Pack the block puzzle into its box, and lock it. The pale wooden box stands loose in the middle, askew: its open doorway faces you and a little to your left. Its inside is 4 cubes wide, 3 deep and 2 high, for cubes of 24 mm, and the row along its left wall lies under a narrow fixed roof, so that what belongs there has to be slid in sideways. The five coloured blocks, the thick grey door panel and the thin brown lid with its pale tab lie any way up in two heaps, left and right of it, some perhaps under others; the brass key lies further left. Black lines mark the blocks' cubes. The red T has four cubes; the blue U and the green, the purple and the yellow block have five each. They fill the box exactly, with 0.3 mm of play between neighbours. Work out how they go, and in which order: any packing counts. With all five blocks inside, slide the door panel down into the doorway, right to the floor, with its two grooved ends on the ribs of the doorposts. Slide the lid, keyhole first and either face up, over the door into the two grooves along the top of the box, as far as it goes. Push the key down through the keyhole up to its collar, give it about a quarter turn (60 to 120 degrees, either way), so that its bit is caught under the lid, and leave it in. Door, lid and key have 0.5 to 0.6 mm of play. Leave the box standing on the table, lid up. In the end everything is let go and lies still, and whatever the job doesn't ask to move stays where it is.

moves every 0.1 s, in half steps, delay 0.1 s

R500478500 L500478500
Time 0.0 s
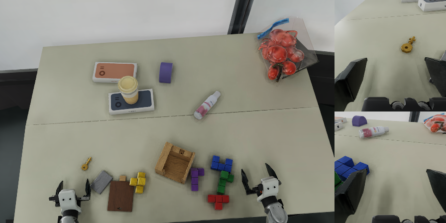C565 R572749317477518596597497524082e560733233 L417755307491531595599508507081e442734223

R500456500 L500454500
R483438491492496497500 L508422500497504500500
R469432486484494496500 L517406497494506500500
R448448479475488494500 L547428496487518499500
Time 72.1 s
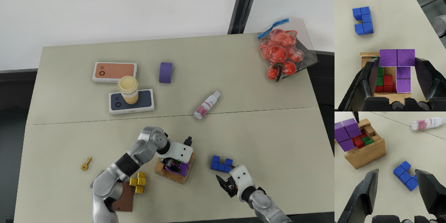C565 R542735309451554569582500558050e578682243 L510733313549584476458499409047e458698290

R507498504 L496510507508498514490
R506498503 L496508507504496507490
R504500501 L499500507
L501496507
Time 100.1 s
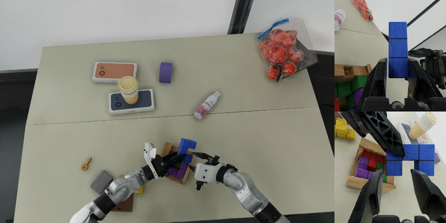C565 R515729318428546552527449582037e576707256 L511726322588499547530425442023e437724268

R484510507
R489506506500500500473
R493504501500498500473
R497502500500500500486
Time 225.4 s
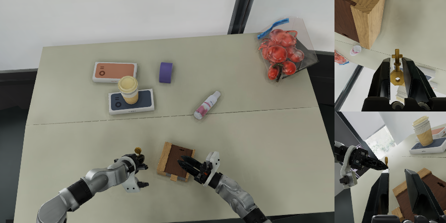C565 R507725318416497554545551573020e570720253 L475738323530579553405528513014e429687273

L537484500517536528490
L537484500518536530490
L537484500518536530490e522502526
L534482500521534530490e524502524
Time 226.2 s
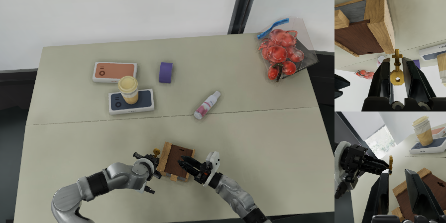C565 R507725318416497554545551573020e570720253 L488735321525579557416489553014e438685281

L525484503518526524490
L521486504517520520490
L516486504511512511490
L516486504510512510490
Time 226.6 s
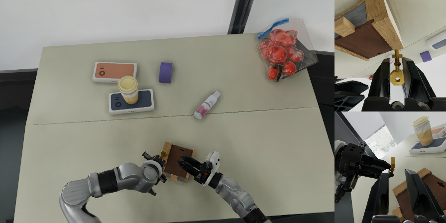C565 R507725318416497554545551573020e570720253 L491734321523578559424476561014e442683284

L517484506511512511490
L523484506514516514490
L520484506514516514490
L514486506510512510490
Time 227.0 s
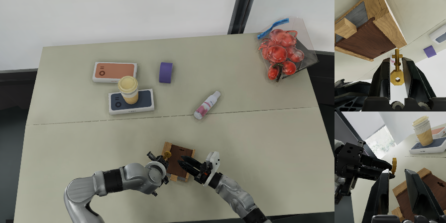C565 R507725318416497554545551573020e570720253 L494733321522577560431468565014e444683285

L508488506507506504490
L507488507
L508488506
L508488506
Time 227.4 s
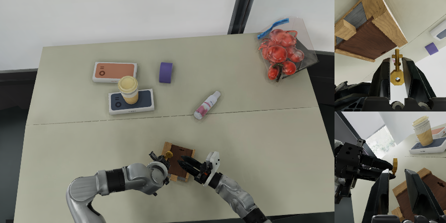C565 R507725318416497554545551573020e570720253 L494733321521577560433466566014e446682285

L508488506
L506488506
L504492504
L503496500
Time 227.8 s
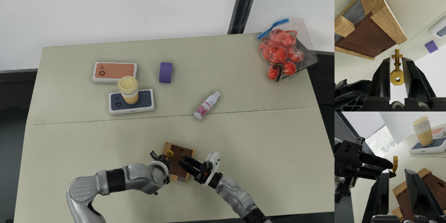C565 R507725318416497554545551573020e570720253 L494732322522576562433465566014e446682285

hold
hold
hold
hold
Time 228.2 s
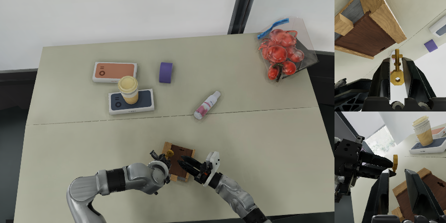C565 R507725318416497554545551573020e570720254 L495731322522575562433465566014e446682285

R489502508
R479502513499498499500
R482504513
R484506510
R484504510
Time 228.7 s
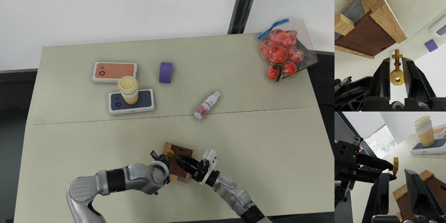C565 R504726320415498553545551573020e568721256 L495731322522575562433465566014e446682285

R480500511
R483500511
R483500511
R484500510
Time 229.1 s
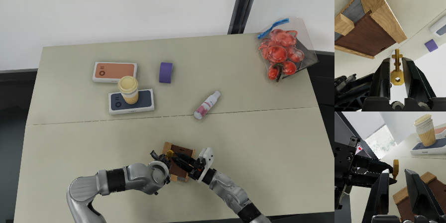C565 R502726321415498553545551573020e567722258 L495731322522575562433465566014e446682285

R487500507
R491500506500500500480
R494500503500500500480
R496500501500500500493
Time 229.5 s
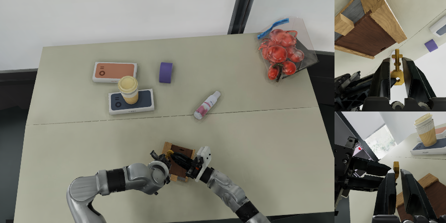C565 R500726322415498553545552573007e566722259 L494731322521575562433465566014e446682285

R496500501499500499494
R496500501499500499494
R496500501500500500494
hold
hold
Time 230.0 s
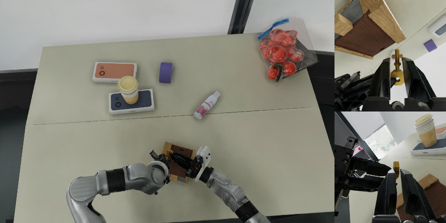C565 R500726322415498553545552573007e566722259 L494731322521575563433464565014e446682285

hold
hold
L503500500500500500514
L503500500500500500512
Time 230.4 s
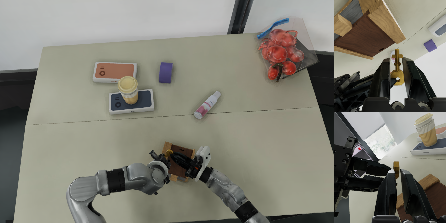C565 R500726322416499554545552573007e566722259 L495731322522575562434465566021e446682285

L501500501500500500508
R503496500 L493500504
R501496499 L493500504
R503496500 L494500503
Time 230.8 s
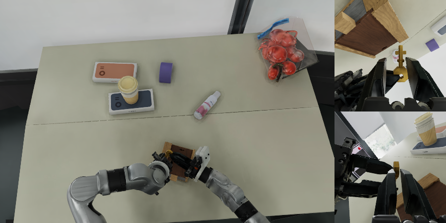C565 R500726322415498553545552573007e566722260 L495731322522575562434465566025e446681285

R510500507507492487494 L490482487
R517502514516486476494 L486462472
R521510521520482466494 L486460460487498490500
R523518520519480465494 L490472459475496480500
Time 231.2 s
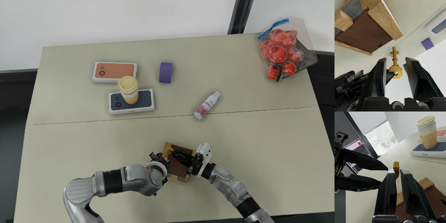C565 R502725324411504546544538582007e566718263 L492725318523576561431469565025e443679283

R525518520517480463494 L493490473468492473524
R527518519517480463494 L500500480466492472524
R528518520517480463494 L500506492465492470513
R528518523519482462494 L499510493463490472500
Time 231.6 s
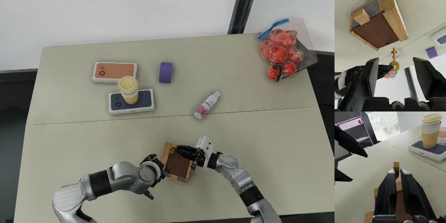C565 R505727327408516535538520590007e565713269 L491725316532581549425491565048e438678280

R530518524520482463494 L497510494463490472500
R528516523520482463494 L497508494463490472500
R524536519516486473494 L496506496465490470500
R518558513511490480494 L497506494465488470500
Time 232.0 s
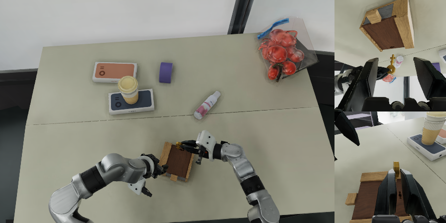C565 R509731331409532527529501596007e563710273 L490727315545584532421520558048e436680279

R511546509506496489494 L497506494465486470500
R511524506501500493494 L497504494465486470500
R508508503 L497504494465484470500
R503502503 L497504494465484470500
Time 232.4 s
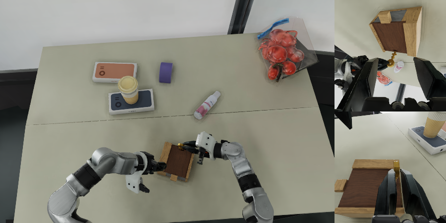C565 R510735331410535526527499596007e561711275 L489728315556580520422544545048e434683278

L497506494465482470500
L496506496465482470500
L497504494465482470500
L497502494465482470500
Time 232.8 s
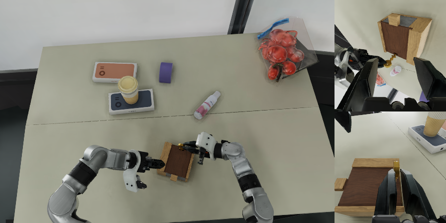C565 R510736331410536526528499596007e561711275 L488729314566574513426561528048e434685278

L500502494465482470500
L499502496465482470500e499530504
L499502496463482472500e497530503
L500496497466480472500
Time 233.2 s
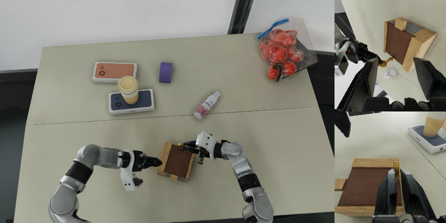C565 R510736331410536526528499596007e561711275 L487731313576565506435576505048e433689278

L501492499469478472500
L499498496466478472500
L496500499465476473500
L497500500466476474500
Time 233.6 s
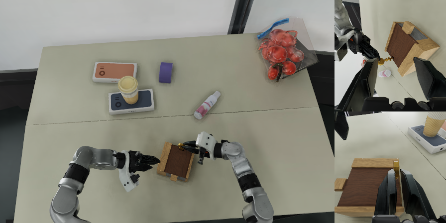C565 R510736331410536526528498596007e561711275 L486731313584554506448583482048e432693278

L499500499466476474500
L496502499466476474500
L494500500465474476500
L493500501465474476500
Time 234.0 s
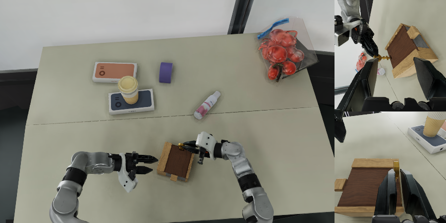C565 R510736332410535526528499596007e561711275 L485732313590542509465583457048e431696276

L493500501465472476500
L496502499465474476500
L494502500463472477500
L494504500463472480500
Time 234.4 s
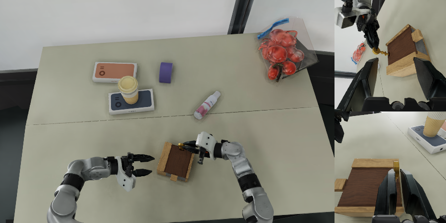C565 R510736332410535526528499596007e561711275 L485733312593534515481577439048e429697274

L493504501463470480500
L494506500463472480500
L494508500463472480500
L493508499462472481500
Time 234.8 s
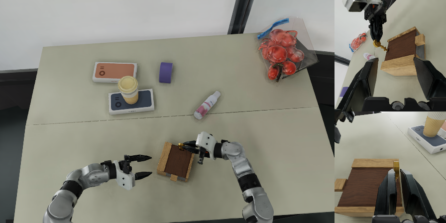C565 R510736332410535526528499596007e561711275 L484733312593528524500564423048e427697271

L493508499462470481500
L493508499460470483500
L493510499460470483500
L490512499459472484500e486502477
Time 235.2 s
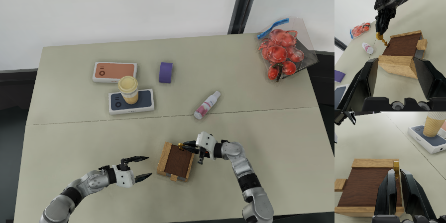C565 R510736332410535526528499596007e561711275 L483733312590526534519547414048e425696268

L492512497459472484500e487500476
L493508499460472486500
L496504499463472486500
L493510499462472487500
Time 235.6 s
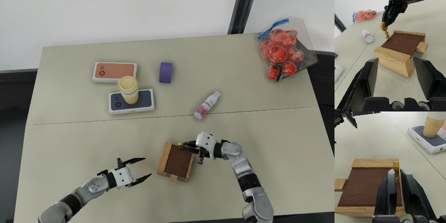C565 R510736332410535526528499596007e561711275 L481734312586527543537525410048e423695265

L493512496460472486500
L493512496459472487500
L496508496472482491500
L500508494484492496500
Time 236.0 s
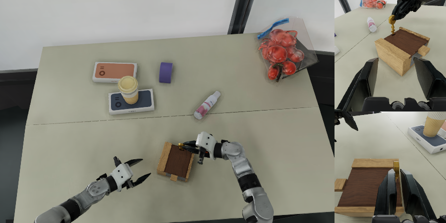C565 R510736332410535526528499596007e561711275 L480735313581531550551504414048e422693263

L500506494494498497500
L500504494
L500504494
L500506494
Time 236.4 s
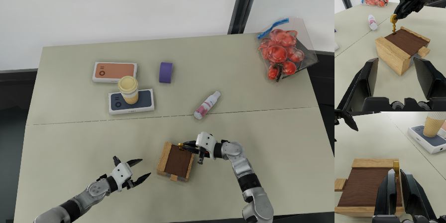C565 R510736332410535526528499596007e561711275 L480735312581531550552503415048e422693263

L500506494
L501504496
hold
hold
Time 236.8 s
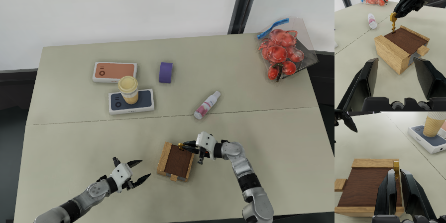C565 R510736332410535527528498596007e561710275 L480736312581531550552501415048e422693263

hold
R501502499501502499494
R503504497501504496494
R503508494
R504512496
R506514497
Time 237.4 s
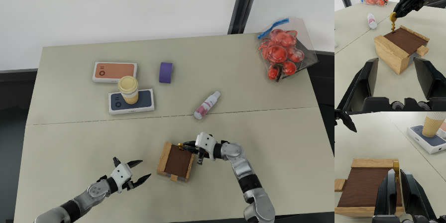C565 R510736331411536528529497596007e561710274 L480736312581531550552501415048e422693263

R507514499
R506514497
R503514494
R501512496
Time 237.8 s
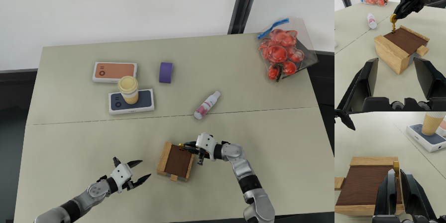C565 R511737331411536528530498595007e561711274 L480736312581531550552501415048e422693263

R501508496
R503508497
R503506497
R503508497
R501506499
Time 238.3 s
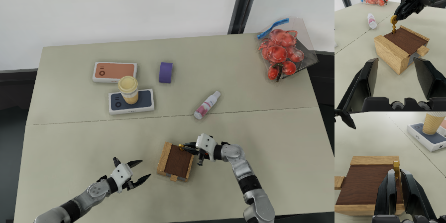C565 R510738331411536528529498596007e561711274 L480736312581531550552501415048e422693263

R501504499
hold
R501502501
R500500503
R500502503
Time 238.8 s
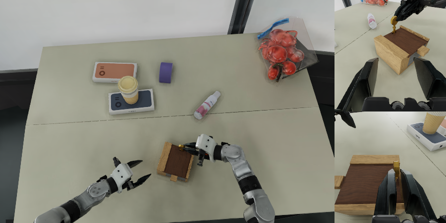C565 R510738331411536528529497596007e561712274 L480736312581531550552501415048e422693263

R500506503
R500508503
R501510504
R501510504
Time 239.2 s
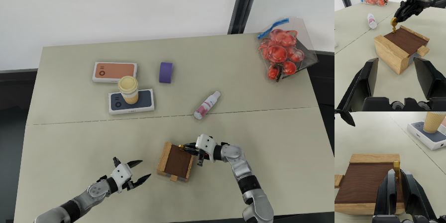C565 R510739331411537528529498596007e561712274 L480736312581531550552501415048e422693263

R501512501
R501510501
R503510503
R503508500
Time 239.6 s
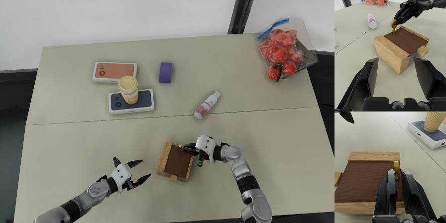C565 R510741331411536528529497596007e560713274 L480736312581531550552501415048e422693263

R500506497
R501508499
R503506500
R503506500
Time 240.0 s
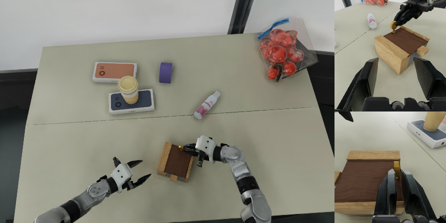C565 R511741331411536528529497596007e560713274 L480736312581531550552501415048e422693263

R503506500
R503506500
R503504500
R503504500
